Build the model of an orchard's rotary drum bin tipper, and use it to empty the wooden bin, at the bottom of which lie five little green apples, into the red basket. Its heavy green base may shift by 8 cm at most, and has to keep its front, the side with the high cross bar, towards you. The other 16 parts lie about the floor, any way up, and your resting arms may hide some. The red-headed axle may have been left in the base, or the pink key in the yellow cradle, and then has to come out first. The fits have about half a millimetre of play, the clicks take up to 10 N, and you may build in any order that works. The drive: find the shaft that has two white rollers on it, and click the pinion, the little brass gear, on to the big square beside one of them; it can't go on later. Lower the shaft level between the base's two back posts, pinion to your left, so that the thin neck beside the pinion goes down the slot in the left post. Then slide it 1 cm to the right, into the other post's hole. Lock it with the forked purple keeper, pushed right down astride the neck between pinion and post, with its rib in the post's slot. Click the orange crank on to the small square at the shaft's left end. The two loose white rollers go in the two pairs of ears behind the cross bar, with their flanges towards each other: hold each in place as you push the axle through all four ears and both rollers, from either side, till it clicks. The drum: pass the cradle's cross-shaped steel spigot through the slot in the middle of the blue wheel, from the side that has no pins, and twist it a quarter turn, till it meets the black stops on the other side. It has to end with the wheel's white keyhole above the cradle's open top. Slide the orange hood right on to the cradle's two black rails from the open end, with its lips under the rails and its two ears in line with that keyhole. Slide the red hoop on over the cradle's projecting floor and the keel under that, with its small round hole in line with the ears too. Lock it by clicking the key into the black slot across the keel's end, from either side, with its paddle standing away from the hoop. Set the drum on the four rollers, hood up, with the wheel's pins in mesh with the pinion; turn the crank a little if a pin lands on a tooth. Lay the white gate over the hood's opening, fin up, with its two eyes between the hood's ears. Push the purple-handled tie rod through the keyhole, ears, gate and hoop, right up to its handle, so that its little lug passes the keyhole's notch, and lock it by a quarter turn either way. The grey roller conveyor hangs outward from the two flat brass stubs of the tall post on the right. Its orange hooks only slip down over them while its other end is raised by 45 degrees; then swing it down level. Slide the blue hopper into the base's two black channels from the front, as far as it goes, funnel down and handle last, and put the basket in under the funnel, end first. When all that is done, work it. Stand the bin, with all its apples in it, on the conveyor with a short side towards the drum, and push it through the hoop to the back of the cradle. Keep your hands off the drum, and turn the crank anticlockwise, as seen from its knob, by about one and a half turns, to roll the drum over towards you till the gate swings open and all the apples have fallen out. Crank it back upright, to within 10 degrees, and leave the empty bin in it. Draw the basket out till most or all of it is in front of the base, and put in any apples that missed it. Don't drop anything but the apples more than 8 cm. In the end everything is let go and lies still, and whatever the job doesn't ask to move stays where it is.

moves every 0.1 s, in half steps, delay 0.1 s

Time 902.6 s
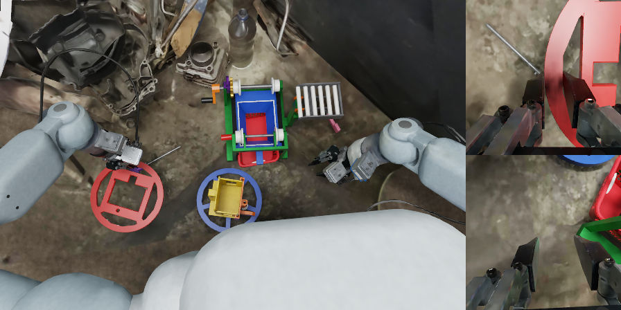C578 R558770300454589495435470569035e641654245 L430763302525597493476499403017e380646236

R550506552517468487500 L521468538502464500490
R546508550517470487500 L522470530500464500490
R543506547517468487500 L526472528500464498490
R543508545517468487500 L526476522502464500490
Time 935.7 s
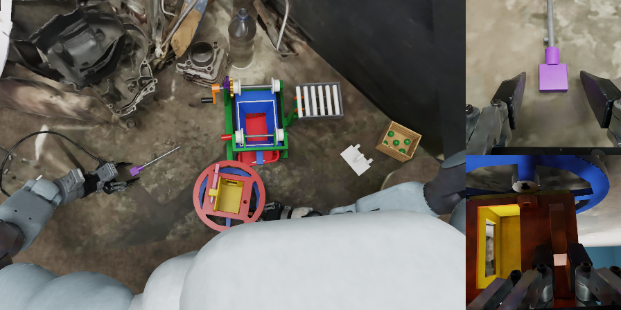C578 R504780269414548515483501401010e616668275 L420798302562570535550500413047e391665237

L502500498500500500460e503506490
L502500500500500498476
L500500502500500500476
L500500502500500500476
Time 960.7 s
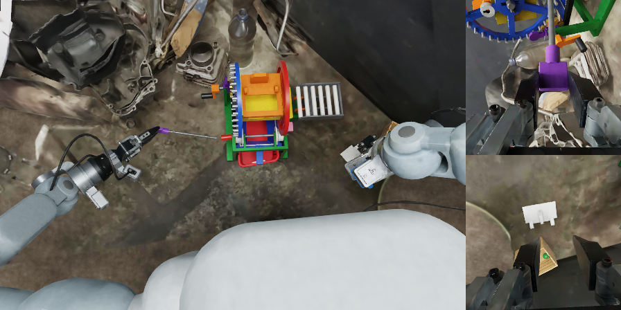C578 R584735301509597520444488582033e643603267 L448745322573525563472596494026e381651225

R537564489501498486500
R532566498503498484500
R530568498503502484500e534646420
R534572501503506484500e517634433
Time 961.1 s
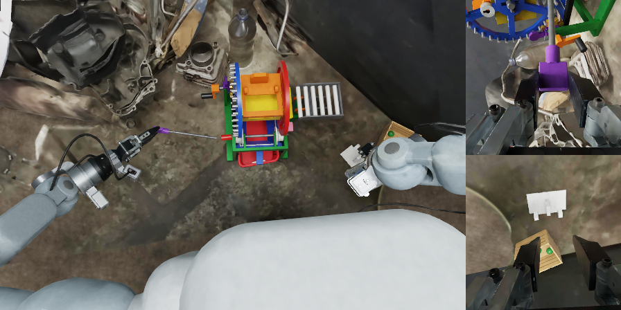C578 R589745301516596524440491579033e643613269 L448745322573525563472596494026e381651225

R538578501503506484500e502616452
R532580502503504486500e490600469
R520576504501502488500
R514572507501502488500
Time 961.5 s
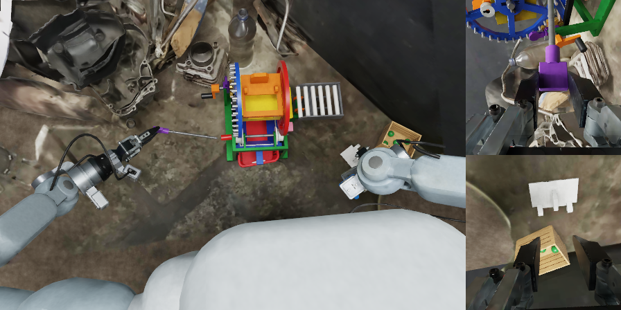C578 R595761304527592528440494580033e643638260 L448745322573525563472596494026e381651225

R513570511503500486500
R511564509501502488500
R510554507499502492500
R509542511501502492500
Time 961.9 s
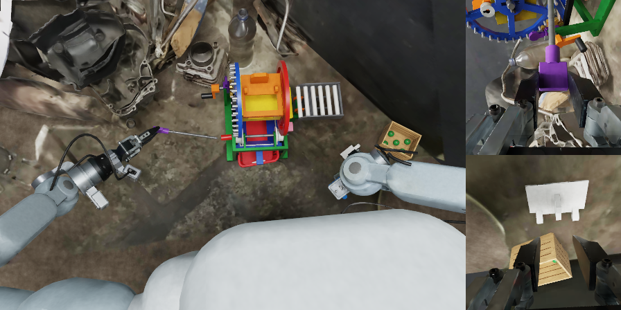C578 R596774307534589530439497579033e638651260 L448745322573525563472596494026e381651225

R508524505e489532483
R504522500e492530477
R504522500500502498500
R502522502500500496500
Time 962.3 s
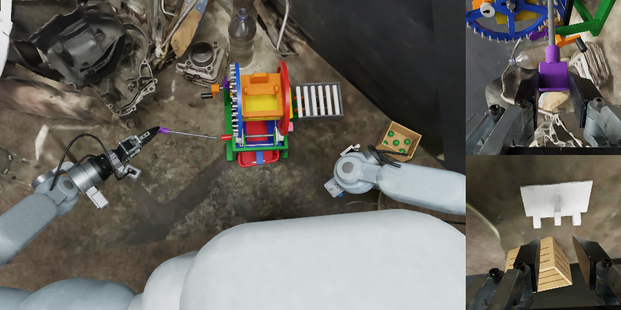C578 R597779309537588531439498579033e635658258 L448745322573525563472596494026e381651225

R500518502
R502516500498500496500e490528475
R502516500e490532467
R502518494
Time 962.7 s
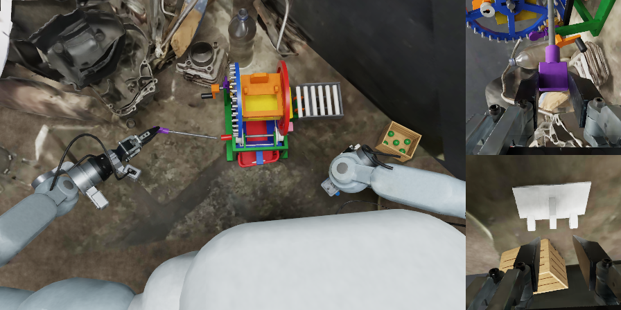C578 R597782311539586532438499578033e632662257 L448745322573525563472596494026e381651225

R504514498500502498500
R502508500
R498504494e497510488
R502502494e499508486
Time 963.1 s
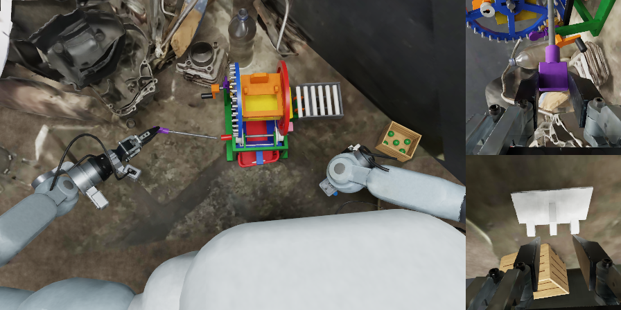C578 R597784311540586532438499579033e631665255 L448745322573525563472596494026e381651225

R499502492
R500502496
R498502496
R498500496
